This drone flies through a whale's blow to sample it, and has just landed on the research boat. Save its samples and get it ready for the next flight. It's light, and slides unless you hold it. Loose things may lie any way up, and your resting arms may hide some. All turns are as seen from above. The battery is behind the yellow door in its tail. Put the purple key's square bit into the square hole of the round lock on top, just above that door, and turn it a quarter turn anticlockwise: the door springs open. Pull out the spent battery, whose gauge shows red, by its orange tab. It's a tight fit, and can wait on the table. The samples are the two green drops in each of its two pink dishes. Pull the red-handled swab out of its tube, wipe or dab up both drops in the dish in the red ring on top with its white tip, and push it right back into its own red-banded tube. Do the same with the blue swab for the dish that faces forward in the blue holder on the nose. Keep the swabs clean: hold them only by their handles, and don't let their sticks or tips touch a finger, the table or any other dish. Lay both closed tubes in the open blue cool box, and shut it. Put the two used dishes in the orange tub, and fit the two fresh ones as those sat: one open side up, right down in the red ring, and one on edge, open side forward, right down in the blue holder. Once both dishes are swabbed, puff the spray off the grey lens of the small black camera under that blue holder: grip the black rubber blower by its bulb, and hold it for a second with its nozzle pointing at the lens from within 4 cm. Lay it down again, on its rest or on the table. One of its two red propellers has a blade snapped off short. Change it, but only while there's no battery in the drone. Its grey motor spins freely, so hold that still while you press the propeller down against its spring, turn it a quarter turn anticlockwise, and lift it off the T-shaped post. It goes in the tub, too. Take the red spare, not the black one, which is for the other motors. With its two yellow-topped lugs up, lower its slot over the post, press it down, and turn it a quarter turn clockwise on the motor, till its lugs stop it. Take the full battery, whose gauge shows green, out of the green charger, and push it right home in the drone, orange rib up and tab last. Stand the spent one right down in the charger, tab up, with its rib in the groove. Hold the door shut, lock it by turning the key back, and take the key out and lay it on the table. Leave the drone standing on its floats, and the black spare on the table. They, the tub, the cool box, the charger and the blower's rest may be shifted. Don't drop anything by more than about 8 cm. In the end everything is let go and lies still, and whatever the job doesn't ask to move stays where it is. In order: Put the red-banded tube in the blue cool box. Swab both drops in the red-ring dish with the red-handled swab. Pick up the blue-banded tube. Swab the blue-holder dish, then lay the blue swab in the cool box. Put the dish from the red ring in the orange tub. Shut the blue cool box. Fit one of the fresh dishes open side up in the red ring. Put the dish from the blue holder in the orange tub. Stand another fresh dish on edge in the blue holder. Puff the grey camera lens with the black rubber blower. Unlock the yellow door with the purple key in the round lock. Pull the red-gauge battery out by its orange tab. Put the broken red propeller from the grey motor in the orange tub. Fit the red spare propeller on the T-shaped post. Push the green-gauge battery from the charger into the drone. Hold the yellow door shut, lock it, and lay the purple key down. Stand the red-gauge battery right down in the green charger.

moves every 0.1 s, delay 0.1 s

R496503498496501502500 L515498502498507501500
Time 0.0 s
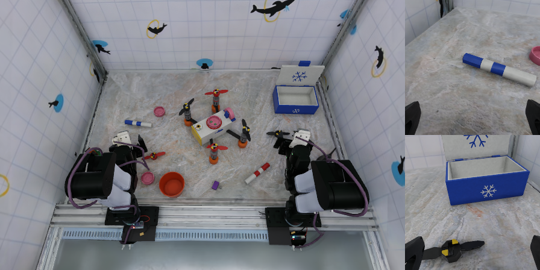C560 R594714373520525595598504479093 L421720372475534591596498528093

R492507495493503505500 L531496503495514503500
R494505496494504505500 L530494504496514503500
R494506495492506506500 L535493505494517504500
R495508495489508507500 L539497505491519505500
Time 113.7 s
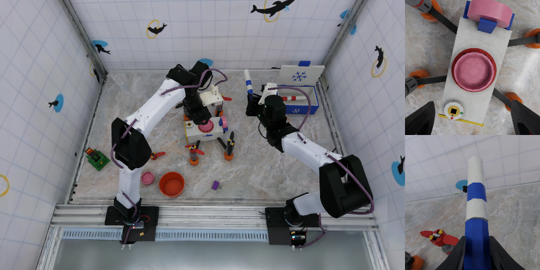C560 R551682400478530593593536510019 L500691379521597511540502408067

R544510515490531511490
R544514514489530511490
R544518513488530510490
R544520512488530510490
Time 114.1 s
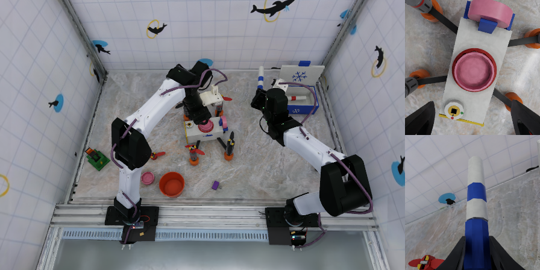C560 R560681403495536593587548486019 L500691379521597512540502408067

R543520512488531509490
R543520511488531509490
R544519511488531509490
R545520509488531509490
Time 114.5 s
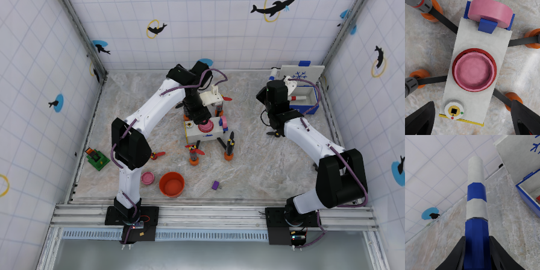C560 R567683407509544589576555465019 L500691379521597512540502408067

R544520509489531508490
R543522508488530508490
R543524509488530507490
R544524510488530507490
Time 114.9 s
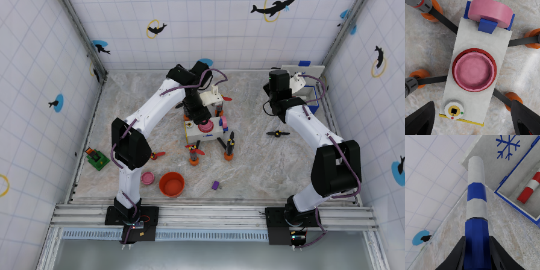C560 R576683411523553581557561444019 L500691379521597512540502408067

R543525510488531507490
R542526509487530507490
R541528508487530507490
R539529506487528506490
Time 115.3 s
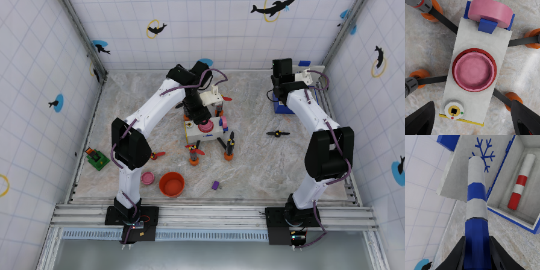C560 R585685417533563570533562429019 L500691379521597512540502408067

R532528500488523503490
R527529497488521502490
R524528497489519501490
R524526499490518501490
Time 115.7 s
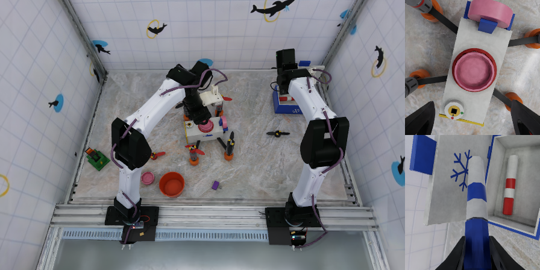C560 R591688421537571560512560421019 L500691379521597512540502408067

R524526498490516499490
R522526496489515499490
R518526497489515499490
R517527497489515500490
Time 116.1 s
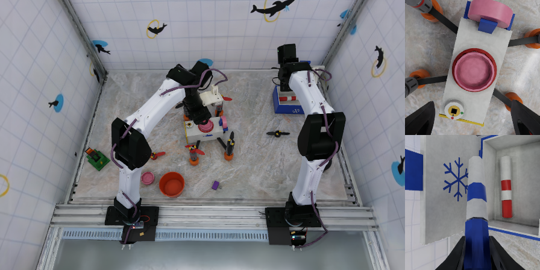C560 R594689424539575553497558419019 L500691379521597512540502408067

R517529496489515500490
R517529494489513499490
R516527492489510498490
R514524491490507496490
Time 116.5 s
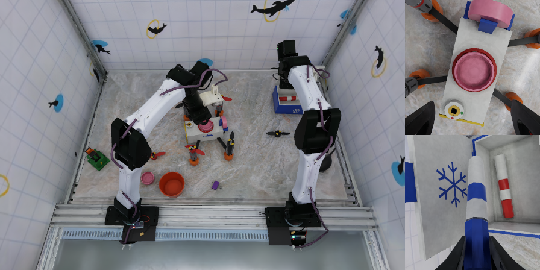C560 R595691425540578548488556418019 L500691379521597512540502408067

R513522491491505496490
R512522493492504495490
R512521494492504495490
R511519495492503495490
